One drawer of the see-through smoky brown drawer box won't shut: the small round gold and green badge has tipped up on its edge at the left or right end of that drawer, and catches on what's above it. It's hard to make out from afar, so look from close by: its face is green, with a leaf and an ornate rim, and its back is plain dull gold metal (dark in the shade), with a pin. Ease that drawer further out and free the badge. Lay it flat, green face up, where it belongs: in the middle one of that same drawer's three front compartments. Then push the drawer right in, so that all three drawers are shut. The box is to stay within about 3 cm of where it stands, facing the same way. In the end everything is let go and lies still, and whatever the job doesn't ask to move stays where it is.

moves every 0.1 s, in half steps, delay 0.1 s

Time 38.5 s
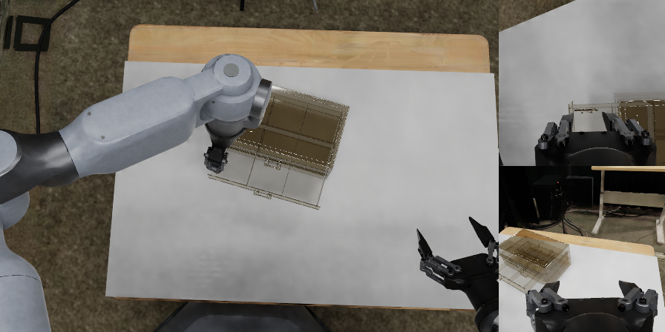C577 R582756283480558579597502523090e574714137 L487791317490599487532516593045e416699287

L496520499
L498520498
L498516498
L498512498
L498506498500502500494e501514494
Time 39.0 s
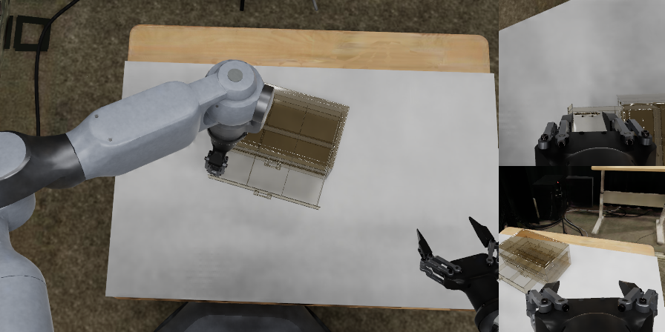C577 R582756283480558579597502523090e574714137 L487795316489598486532516593045e417701286

L498504500500502500494e501512494
L502500500498500500488
L500500502500498500488
L500500502500500500488
L498500500500500500488
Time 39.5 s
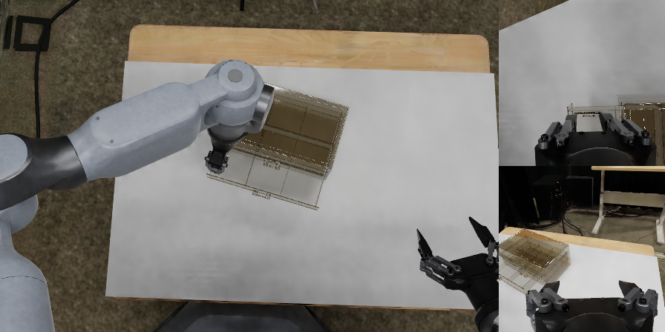C577 R582756283480558579597502523090e574714137 L487796316489598486532517593034e418702286

L498500498500500500494
L498500498500500500494
L500492500502500500494
L500486502504500499504
L505472503508504499500
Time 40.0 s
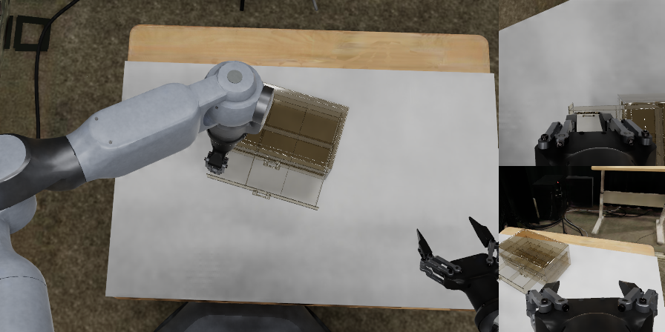C577 R582756283480558579597502523090e574714137 L487795316489598487532516593034e417701286

L507464503514510498500
L513464502520520499500
L514468498522528498500
L513476494516524499500e486504492
L508484497512518500500e490510492
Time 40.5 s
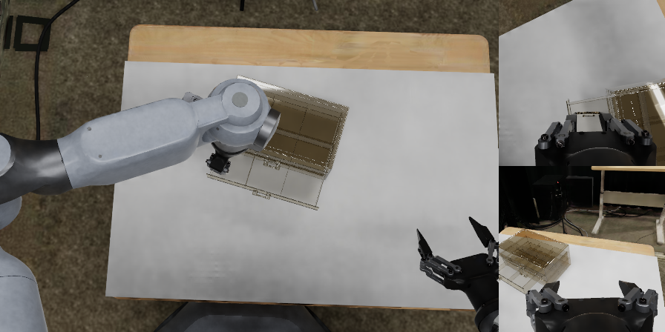C577 R582756283480558579597502523090e574714137 L489787317489599502545503589034e413698286

L507494495504508497500
L502496498
hold
hold
hold
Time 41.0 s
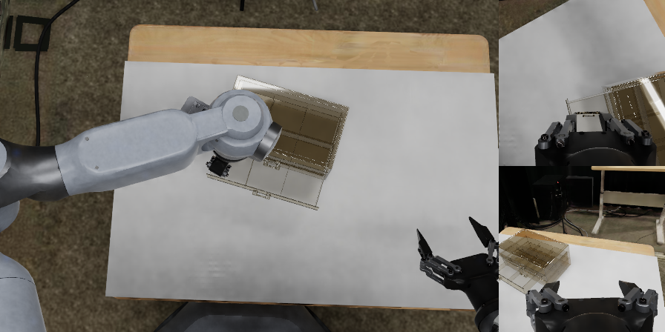C577 R582756283480558579597502523090e574714137 L490786316490599506550500587034e413699285

L502500500502506502500
L506500499505512505500
L512500498510522508500
L517498495512530510500
L517498493514534512500
L517498493514534512500
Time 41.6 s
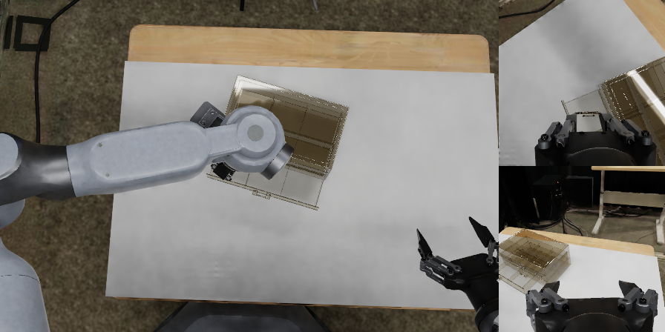C577 R582756283480558579597502523090e574714137 L492786316486598515564497577034e416697287

L519498491512534512500
L519498493512534512500e530462523
L517498495514534512500e531456525
L514498498514534512500
L515498493512534512500
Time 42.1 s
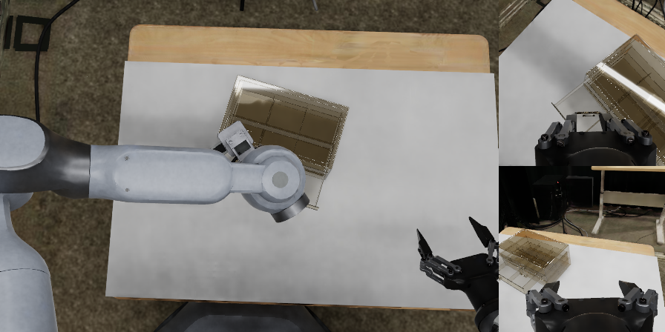C577 R582756283480558579597502523090e574714137 L497785315484593532584496555034e423690292

L517498493514534512500
L517500495516532509500e536460518
L517502493516532507500e535460516
L514500498519532507500
L515506495521532504500
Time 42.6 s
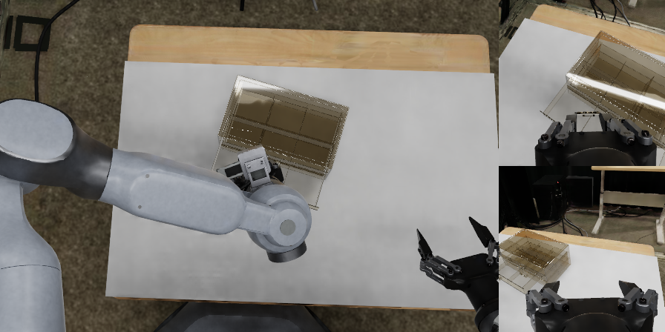C577 R582756283480558579597502523090e574714137 L501785315488587549596497528034e430684296

L517508491521532502500
L517508491520530501500
L515506493520530501500e501518496
L515508493521530502500e493528493
L510514488519528503500
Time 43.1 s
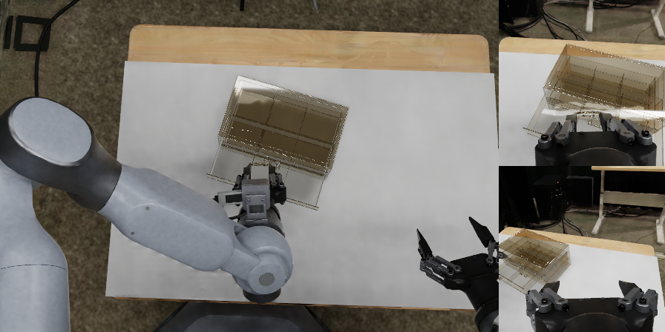C577 R582756283480558579597502523090e574714137 L507785315504575567600495500034e433684296

L512512488519530503500
L515510491519530503500e480536487
L515510493519528503500e466548481
L503528495513518502500
L504536501508512501500
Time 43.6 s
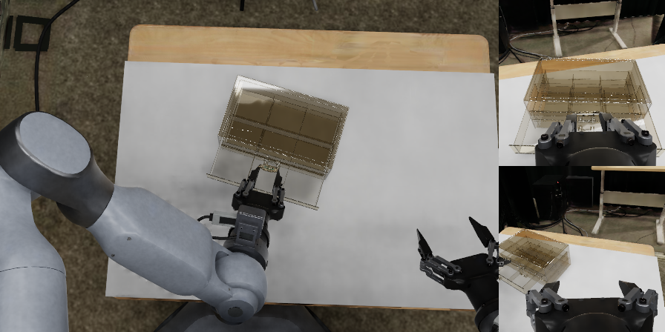C577 R582756283480558579597502523090e574714137 L512787313521562575597498474034e430692293

L499538506504504501500e469554473
L501536506e460562466
L494528503
L498514502
L500504502500500500514e486514488
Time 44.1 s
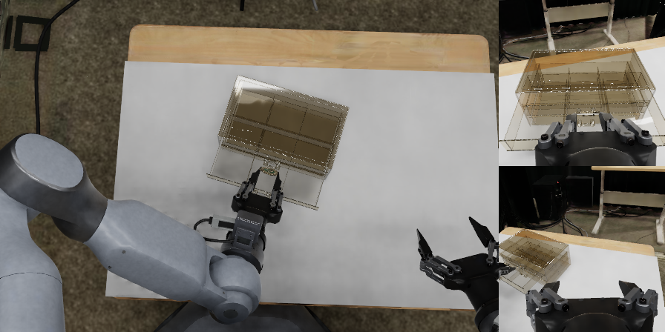C577 R582756283480558579597502523090e574714137 L512795314523560576596500471034e425701289

L500502502500500500511e486512490
L500500502500500498508
hold
hold
hold
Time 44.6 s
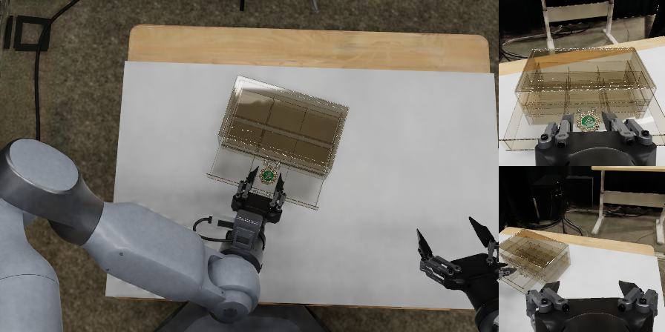C577 R582756283480558579597502523090e574714137 L512795314524560576596499471044e423703287

hold
L499492492
L495484485
L491474469494500503500
L487466460490500504500e470498491
L490460453481500505500e460488493
L487464449469500507500
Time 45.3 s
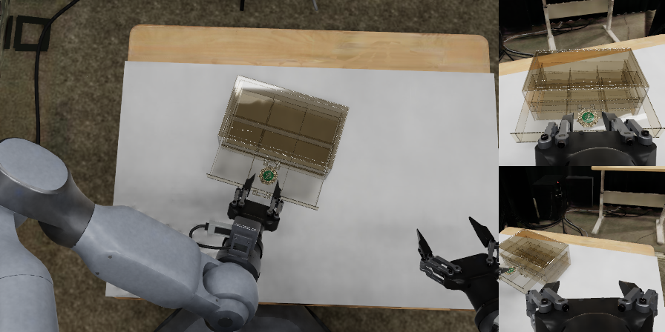C577 R582756283480558579597502523090e574714137 L509790308522565573596500471044e420701287

L496464466474502504500
L499470480484500503500
L500486488492500501500
L502492498
hold
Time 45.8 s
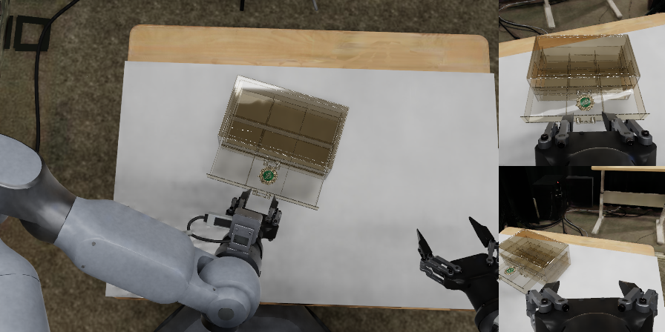C577 R582756283480558579597502523090e574714137 L508784301519577561596499471044e415696287

hold
hold
L497512494
L494522489
L494542489
L495554495
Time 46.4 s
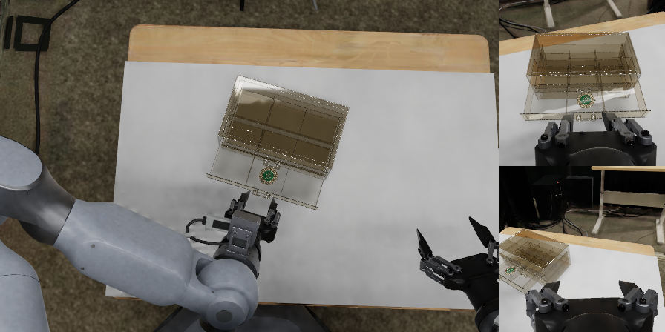C577 R582756283480558579597502523090e574714137 L507787300520577561596498471044e415697287

L500546512
L505530528
L512512549e516494509
L518504560e514490510
L521496572
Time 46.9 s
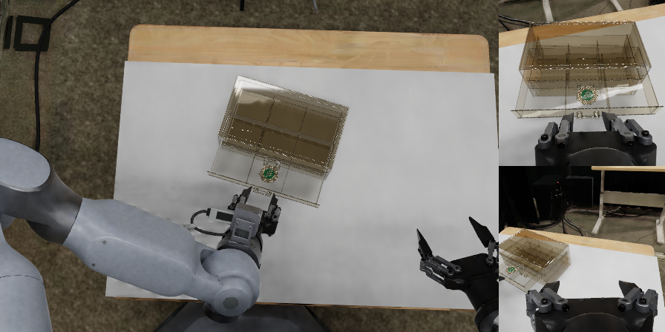C577 R582756283480558579597502523090e574714137 L509795305520577560596499471044e417699287

L521498572
L517496562
L513498551
L510498535
L507498529
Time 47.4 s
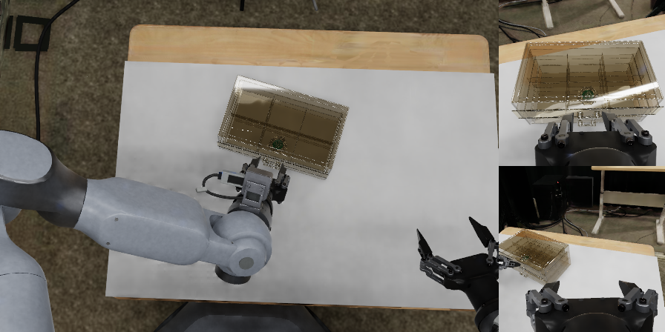C577 R582756283480558579597502523090e574714137 L513795319520577561596499471044e419697288

L507498519
L505498515
L504498510
L503498508
L499494492
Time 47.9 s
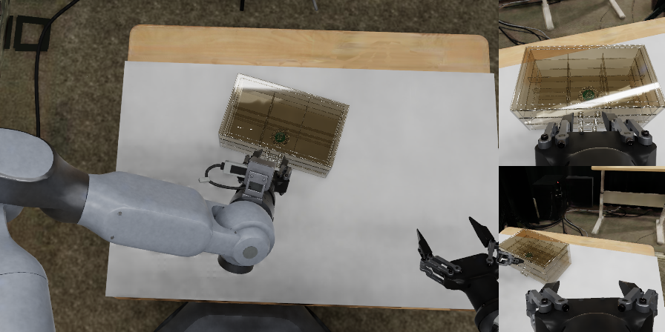C577 R582756283480558579597502523090e574714137 L513795322519577561596499471044e419696289

L495492481
L489482459e488508492
L485476446e484506493
L495482458
L497462468500500500519
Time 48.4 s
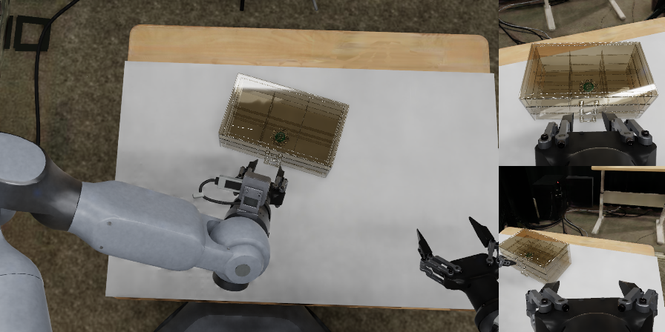C577 R582756283480558579597502523090e574714137 L511791315519577561596499471044e417696288

L488440468500498502519
L497438470500500498514
L501452480
L498476490
L501492496
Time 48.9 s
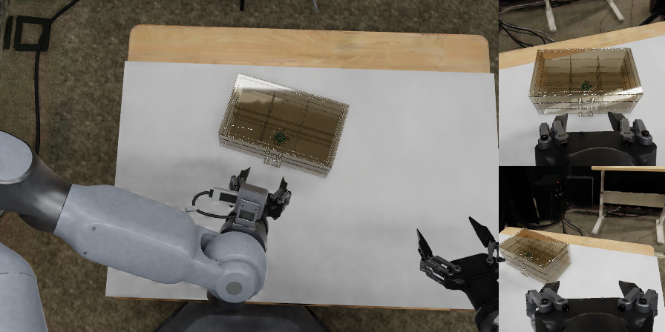C577 R582756283480558579597502523090e574714137 L510779309519577561596499472062e414693288

hold
hold
hold
hold
hold
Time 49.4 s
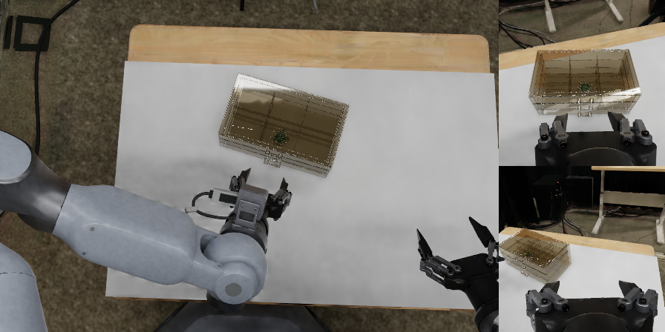C577 R582756283480558579597502523090e574714137 L510779309519577561596499472062e414692289

hold
hold
hold
hold
hold
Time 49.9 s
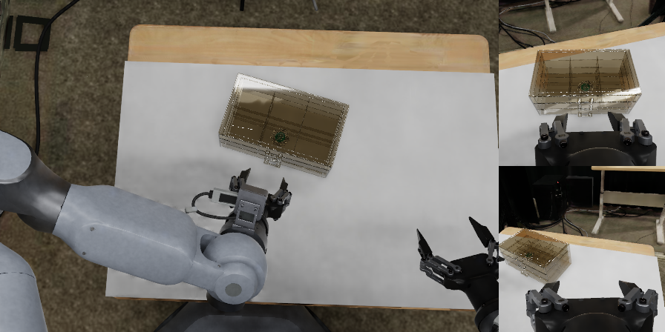C577 R582756283480558579597502523090e574714137 L510779309519577561596499472062e414693289

hold
hold
